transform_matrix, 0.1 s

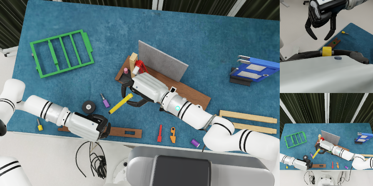R 352 77 282, -50 68 -53, 75 65 13, 11, tips -9 84 130, -7 120 136, -15 90 84, -33 89 79, -52 94 76. L 286 142 211, 47 -55 -69, -64 -75 16, 23, tips -7 70 135, -5 116 141, 6 84 87, 23 85 82, 42 91 79. Camera 202 15 1118, 21 2 -98, 10 -99 0
right matrix: -0.432 0.753 -0.496 0.352 0.340 0.646 0.684 0.077 0.836 0.127 -0.535 0.282; gripper: 0.011; thumb: -0.009 0.084 0.130; index: -0.007 0.120 0.136; middle: -0.015 0.090 0.084; ring: -0.033 0.089 0.079; little: -0.052 0.094 0.076
left matrix: 0.606 -0.644 0.467 0.286 -0.369 -0.747 -0.553 0.142 0.705 0.162 -0.690 0.211; gripper: 0.023; thumb: -0.007 0.070 0.135; index: -0.005 0.116 0.141; middle: 0.006 0.084 0.087; ring: 0.023 0.085 0.082; little: 0.042 0.091 0.079

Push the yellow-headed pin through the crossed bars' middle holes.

right matrix: -0.470 0.782 -0.409 0.376 0.317 0.582 0.749 0.071 0.824 0.222 -0.521 0.302; gripper: 0.000
left matrix: 0.669 -0.559 0.490 0.289 -0.273 -0.798 -0.537 0.150 0.691 0.225 -0.687 0.220; gripper: 0.030; thumb: -0.007 0.070 0.134
